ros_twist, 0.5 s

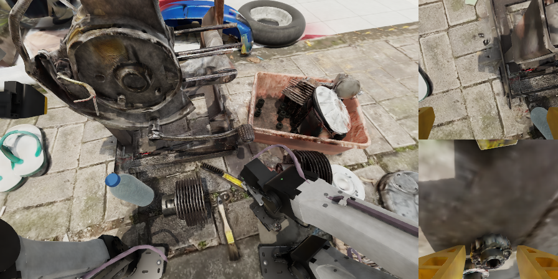R 121 -186 15, -3 -23 -97, 58 -79 17, 41. L 282 393 312, 48 -2 -88, -2 -100 2, 94. Camera 53 3 565, 51 1 -86, 0 -100 -1

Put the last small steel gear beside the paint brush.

right_twist: {linear: {x: 0.024, y: -0.044, z: 0.210}, angular: {x: 0.19, y: -0.04, z: -0.36}}
right_gripper: {position: 0.042}
left_twist: {linear: {x: 0.000, y: 0.000, z: 0.000}, angular: {x: 0.00, y: 0.00, z: 0.00}}
left_gripper: {position: 0.094}
